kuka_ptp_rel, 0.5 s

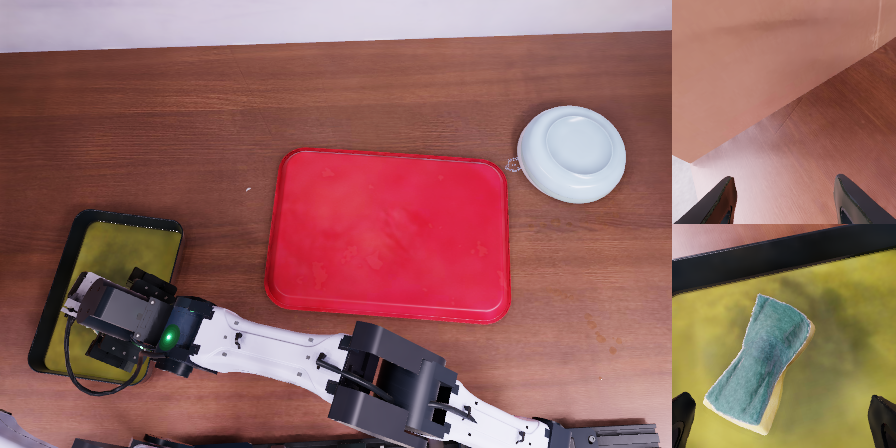R joints 70 138 113 -22 4 4, 218 343 84, 29 62 -73, 91 -42 0, 82. L joints 71 68 40 -3 0 19, 119 603 192, 27 81 -51, 84 -46 -28, 47. Camera 29 28 902, 37 -1 -93, -4 -100 0

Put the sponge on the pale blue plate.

R: PTP_REL {A1 0.18, A2 -0.27, A3 -0.33, A4 0.05, A5 0.12, A6 0.16}
R: GRIP(82.1)
L: PTP_REL {A1 -0.75, A2 -0.06, A3 -0.16, A4 0.10, A5 -0.61, A6 -0.37}
L: GRIP(47.1)
